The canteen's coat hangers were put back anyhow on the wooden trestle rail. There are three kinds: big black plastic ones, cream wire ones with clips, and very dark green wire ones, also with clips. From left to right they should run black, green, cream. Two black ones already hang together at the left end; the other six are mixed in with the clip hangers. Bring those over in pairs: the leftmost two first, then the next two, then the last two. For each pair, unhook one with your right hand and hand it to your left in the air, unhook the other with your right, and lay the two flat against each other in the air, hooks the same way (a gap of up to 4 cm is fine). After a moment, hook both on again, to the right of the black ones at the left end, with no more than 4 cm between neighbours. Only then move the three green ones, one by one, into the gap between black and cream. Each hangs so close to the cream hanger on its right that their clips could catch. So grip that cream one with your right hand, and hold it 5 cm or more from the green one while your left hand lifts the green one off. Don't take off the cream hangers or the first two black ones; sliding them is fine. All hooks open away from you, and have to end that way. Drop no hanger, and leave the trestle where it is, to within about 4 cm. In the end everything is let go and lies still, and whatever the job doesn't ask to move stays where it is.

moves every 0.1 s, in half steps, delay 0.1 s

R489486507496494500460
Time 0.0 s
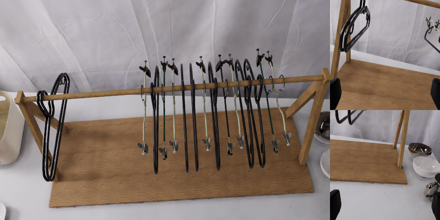C556 R576723284504524597600491498100 L425711302496504600598481505100

R479474514490488503460
R456452532482478503460
R440434547478474506460
R434436554480476506472
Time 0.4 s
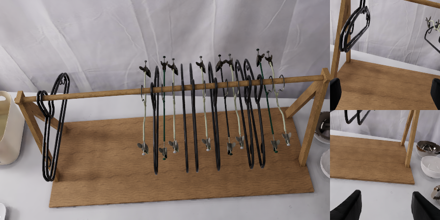C556 R571718288495533594599492508038 L425711302496504600598481505100

R432442554484480505488
R432452552486484505500
R451464538490492503500
R451470536492496499500
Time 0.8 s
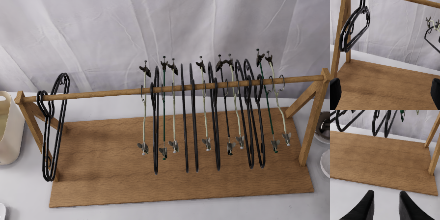C556 R561710295483540590598498520027 L425711302496504600598481505100

R447474539492498499500
R438470547490496499500
R453474536494498500500
R449480534494498499500
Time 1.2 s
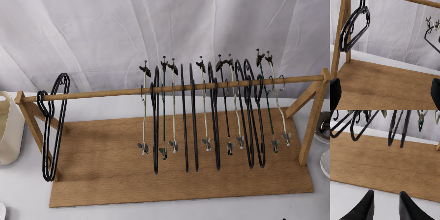C556 R552705301480545587597500523027 L425711302496504600598481505100

R441482535492500499500
R429480542492500499500
R447484533
R444488531
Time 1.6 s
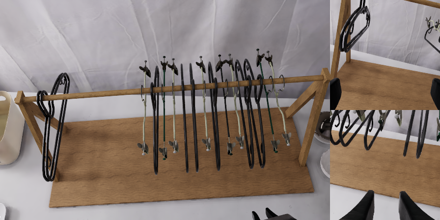C556 R542702306478549585597501524027 L425711302496504600598481505100

R437490533498504496500
R425484536498506498500
R444490529
R442496527500506496500
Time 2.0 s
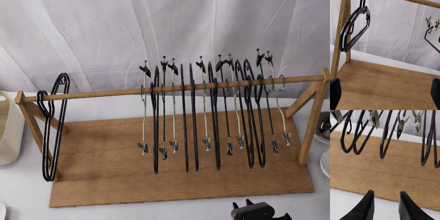C556 R531701311479551583597501523027 L425711302496504600598481505100

R436494527500506496500
R422494533502508496500
R442496525502506498500
R442498523504508498500
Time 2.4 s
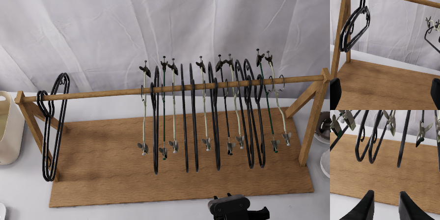C556 R518701316482552583598501521027 L425711302496504600598481505100

R434500526504510498500
R422500527504510498500
R442500521504508498500
R441502519506508498500
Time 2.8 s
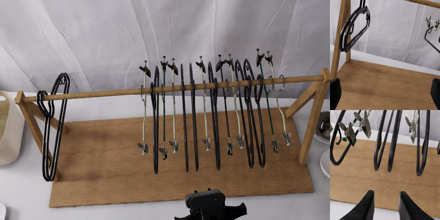C556 R507701319485552584599501517027 L425711302496504600598481505100

R434504522508510499500
R422506523508512499500
R441506517506510500500
R445506515506510500500
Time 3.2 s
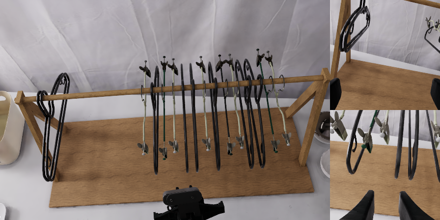C556 R497702322488550586599501513027 L425711302496504600598481505100

R447506514508510499500
R447506514508510499500
R453506512508508499500
R467502509506506500500
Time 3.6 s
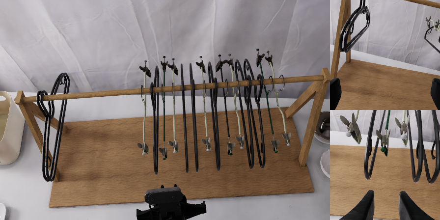C556 R487704324492548587600502508026 L425711302496504600598481505100

R473502508506506500500
R479500508506506500500
R480502506506506498500
R482502505506504498500
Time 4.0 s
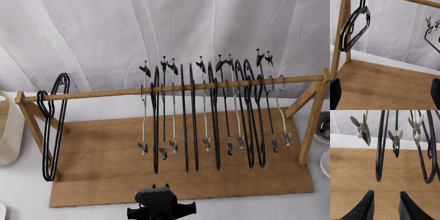C556 R483705325493546588600503506026 L425711302496504600598481505100

R484500505506504498500
R484500505506504500500
R484500505506504500500
R488498503506504500500
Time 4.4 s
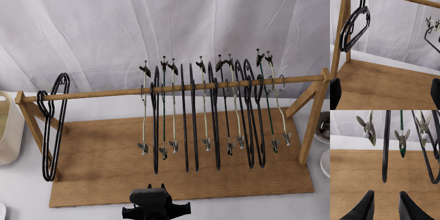C556 R480706325495545589600503505026 L425711302496504600598481505100

R494498502
hold
R500496502
R500496502
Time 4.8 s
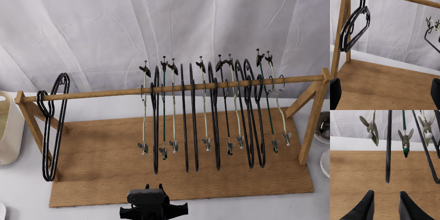C556 R479706325495545589600503504026 L425711302496504600598481505100

hold
hold
hold
hold
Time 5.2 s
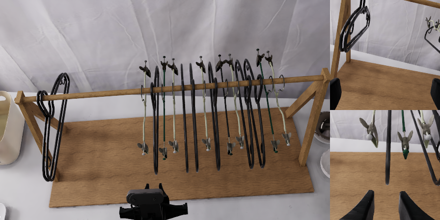C556 R479706326496543590600502503026 L425711302496504600598481505100

hold
hold
R502502524
R502504546500498500500
R500516568
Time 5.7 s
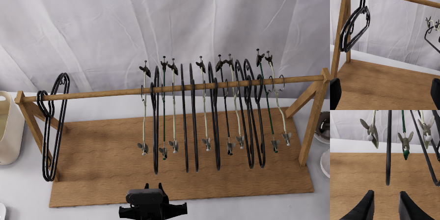C556 R479706327497543590600503502026 L425711302496504600598481505100

R499524582
R497520562
R496520548
R496516543
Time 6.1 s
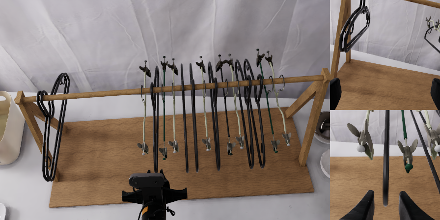C556 R479710338497543590600503502026 L425711302496504600598481505100

R495510533500496498490
R498506520500496498490
R499500510500496498495
R499498506
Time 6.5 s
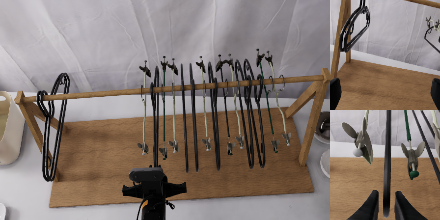C556 R478712341497543590600502502017 L425711302496504600598481505100

R499498506
R499498506
R500498504498498500482
R500500502498498500482
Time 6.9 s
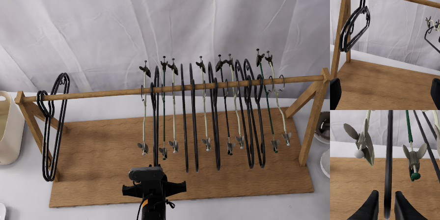C556 R478711342496543590600502503011 L425711302496504600598481505100

R500500500498500500495
hold
hold
hold
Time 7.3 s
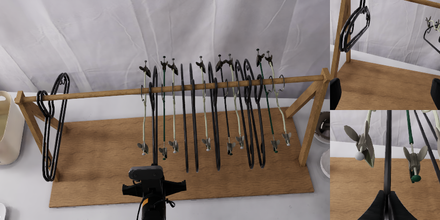C556 R478711342496544590600502504004 L425711302496504600598481505100

R502484500
R502464498
R502448496
R503436492
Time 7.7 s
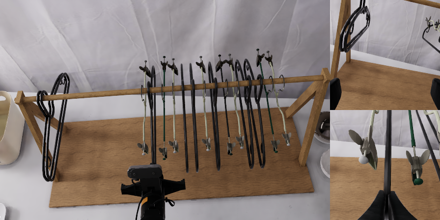C556 R477709342495545589600502505004 L425711302496504600598481505100

R507450493
R507466493
R505480494
R505486494
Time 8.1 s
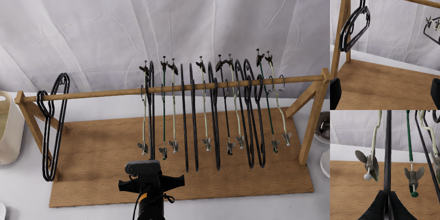C556 R477703342495545589600501505004 L425711302496504600598481505100

R505488494
R504488496
R504488496
R502492496
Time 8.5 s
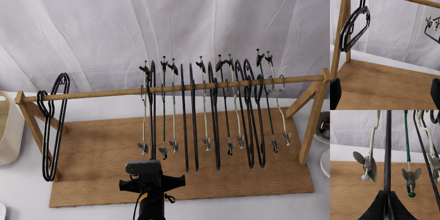C556 R478703342496545589600501504004 L425711302496504600598481505100

R500494498
hold
hold
hold
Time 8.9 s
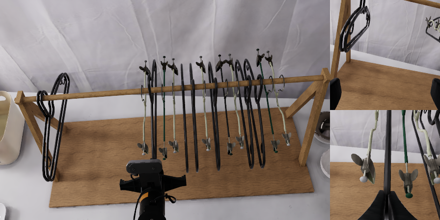C556 R478702342496544590600501504004 L425711302496504600598481505100

R498500474 L504480506498502496460
R500498448 L509458509496504494460
R500502432500500502497 L514432519493506491460
R500504430 L516418525491506487469
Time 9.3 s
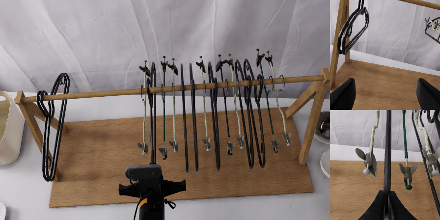C556 R478701337495544590600502504004 L426708303497506600598480504061

R501508442498502502497 L514426525491506487482
R503510460491502507497 L516430529491506485494
R502512474485502511497 L519430533491506483500
R503514484481502512497 L519434533493506483500
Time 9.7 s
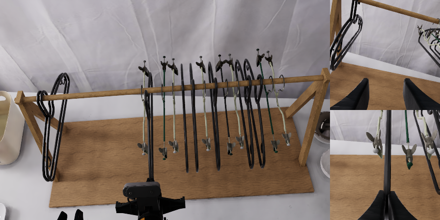C556 R477701327494545589600505505004 L428695307501510599597475502037

R503510484475500514497 L523432536494506480500
R502500482473498518497 L525432540492506479500
R503496488477496516497 L523446534495504482500
R517476483475492518497 L525446538495502482500
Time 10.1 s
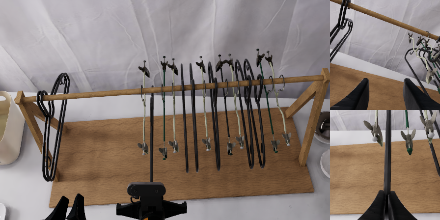C556 R478701323489557582599515502004 L432683314507513599593463498037

R526460476472488522497 L530444544495500482500
R537436465470488531497 L535436553494500478500
R545424458473490534497 L537436555496498478500
R537424457481494532497 L537444553496494478500
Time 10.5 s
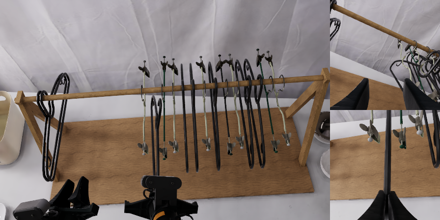C556 R483690318476565572595531503004 L438674321512515598588453496037

R527430460484498529497 L534450549498494480500
R519446466488502523497 L524458542501494484500
R519446464490504523497 L526460542501494486500
R523440462492506525497 L532462544501496484500
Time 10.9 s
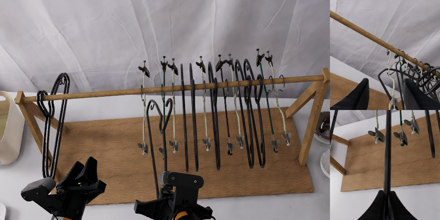C556 R487680312468566568590543501004 L443667327512515598583445498037

R519444462494506523497 L532464542501496484500
R524446456494506525497 L531468540503494486500
R530450449492504527497 L533470539503494486500
R532456449492504527497 L529472538503494486500
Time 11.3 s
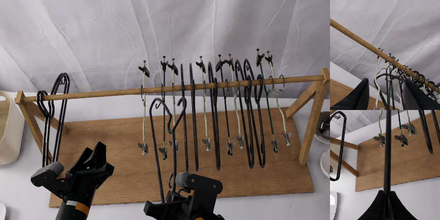C556 R492670306462563568584555496004 L449663334513514598578438499037

R540466449496500522497 L525474530503494488500
R548472448500498518497 L520482526501494492500
R552474448501494516497 L518480523503494492500
R533480465503494512497 L509486517504496496500
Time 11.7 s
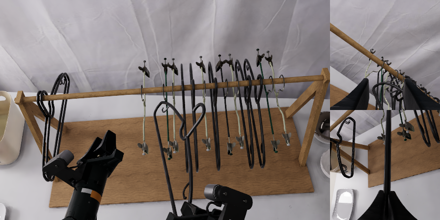C556 R502661296455558568575565495004 L455660339512513598573432500037

R534484473514490501497 L503490512
R538490475523484490497 L497492506
R533496487532480479497 L496492504
R526500502536478473497 L498494504
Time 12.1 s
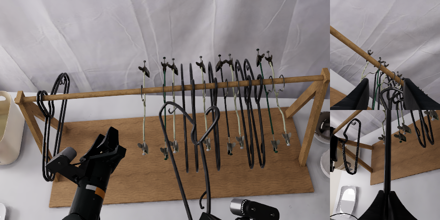C556 R509659291452554569576565502004 L456660340512512599572431500037

R509506517537480467497 L498492504
R500512524535480465497 L496494504
R495514531533484465497 L496498502
R493514533531486465497
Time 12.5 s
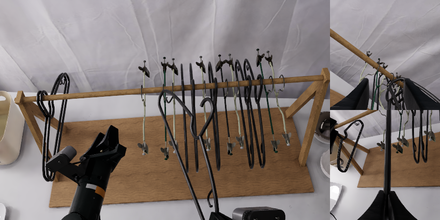C556 R513660293454549574586547523004 L456659340512511599572431499037

R493512537529488467497
R491512539528490470497
R485514539524490470497
R481518542522492470497
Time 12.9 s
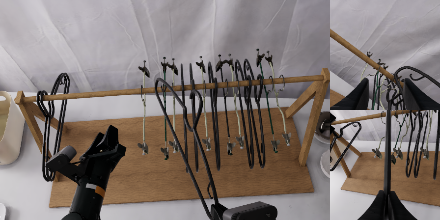C556 R513661297457545578590531531004 L456659340511511599573431499037

R480520544521492468497
R478520546523492468497
R476520550523492464497
R474520554525492464497
